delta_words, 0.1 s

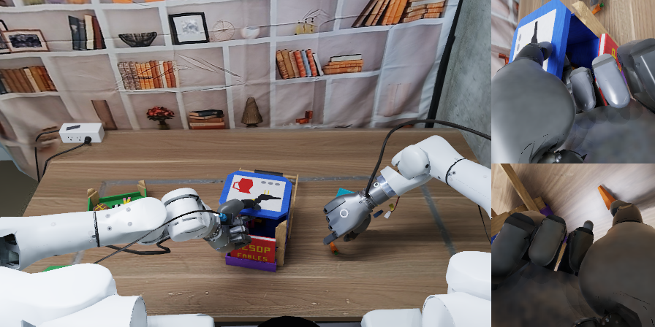R 235 905 671, -4 94 34, 99 0 11, 32, tips -61 -143 232, -59 -185 231, -28 -136 138, -7 -141 132, 7 -152 120. L 20 766 655, 89 10 44, -7 99 -9, 8, tips -58 158 216, -59 175 217, -32 148 126, -15 158 120, 5 162 111. Camera 963, -1 68 73, 100 1 0

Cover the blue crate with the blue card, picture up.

R right 0 open 1t500500500m500500500 L down 9 near 3 tipnear 1 close 8t500500500i500500500m500500500r500500500
